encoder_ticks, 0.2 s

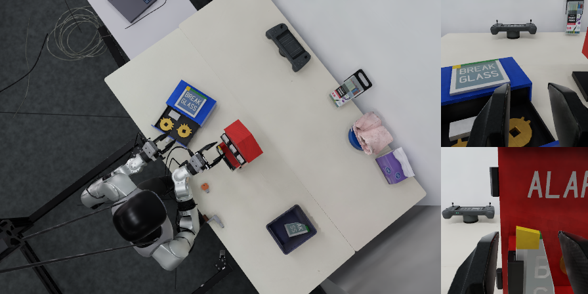R joints -39 8 51 3 10 15 -66, 339 56 181, 99 -2 15, -2 -100 0, 42. L joints 34 18 4 -47 -18 3 4, 226 202 142, 100 1 -2, 1 -100 0, 27. Camera 229 -99 1504, 9 12 -99, 80 -60 0
1601,2134,2633,2077,2162,2223,1297,42,2435,2249,2098,1512,1847,2084,2094,27

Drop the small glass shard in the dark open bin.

1599,2134,2629,2072,2170,2227,1299,8,2435,2249,2098,1512,1847,2084,2094,28
